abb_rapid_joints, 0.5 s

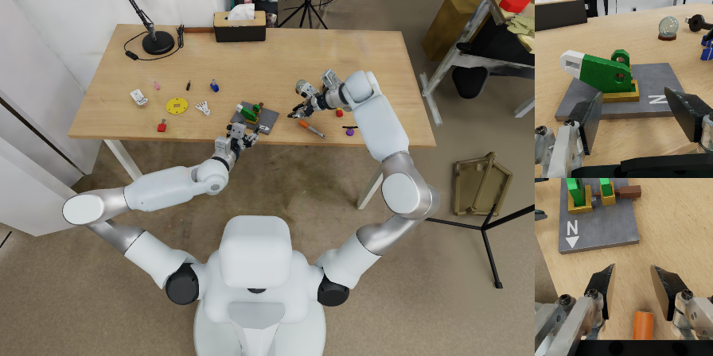R joints -90 -62 57 71 108 -33 -59, 593 -119 56, 32 60 -74, 86 -51 -4, 36. L joints 116 38 -109 -126 -132 10 -52, 545 37 45, 89 -35 -28, -37 -93 0, 59. Camera -131 -18 877, 48 -1 -88, 0 -100 1
T_ROB_R: MoveAbsJ [-89.9,-61.8,57.2,70.6,108.3,-32.7,-59.1], vmax, fine, tool0;
T_ROB_R: g_MoveTo 35.6;
T_ROB_L: MoveAbsJ [115.5,38.3,-108.9,-126.2,-131.7,10.3,-52.0], vmax, fine, tool0;
T_ROB_L: g_MoveTo 59.1;

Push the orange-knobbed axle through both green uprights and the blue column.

T_ROB_R: MoveAbsJ [-82.3,-67.5,45.0,71.5,109.7,-34.2,-63.6], vmax, fine, tool0;
T_ROB_R: g_MoveTo 34.6;
T_ROB_L: MoveAbsJ [115.4,38.2,-109.1,-126.1,-131.5,10.2,-52.0], vmax, fine, tool0;
T_ROB_L: g_MoveTo 59.6;
